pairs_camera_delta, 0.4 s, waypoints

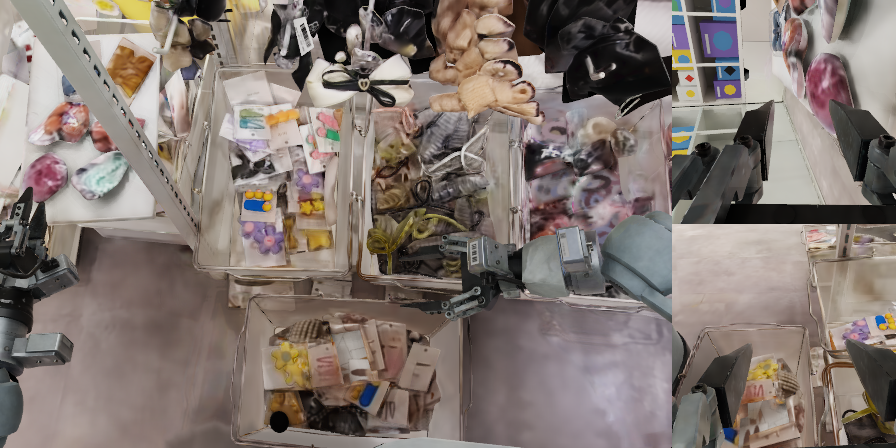R 95 78 834, -89 14 43, 2 -94 34, 64. L -425 -32 873, -4 -85 53, 5 52 85, 36. Camera 1082, 0 -34 -94

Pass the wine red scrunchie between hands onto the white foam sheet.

R: position x=+0 y=+0 z=+0 rotation rx=+0.0 ry=-0.1 rz=+0.0 grip=+1 | L: position x=+3 y=+36 z=-39 rotation rx=-0.5 ry=+0.0 rz=+0.1 grip=+1
